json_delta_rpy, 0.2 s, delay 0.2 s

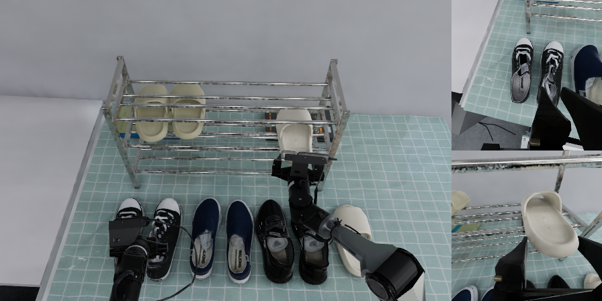R 461 -93 234, 93 -8 -37, -9 -100 1, 89. L 213 333 163, 57 14 -81, 15 -99 -7, 32. Camera -191 85 1126, 60 3 -80, 4 -100 0

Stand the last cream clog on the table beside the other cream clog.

{"right": {"position": {"x": -0.6, "y": 0.3, "z": -1.4}, "rotation": {"roll": 0.0, "pitch": -0.2, "yaw": 0.4}, "grip": 1.00}}
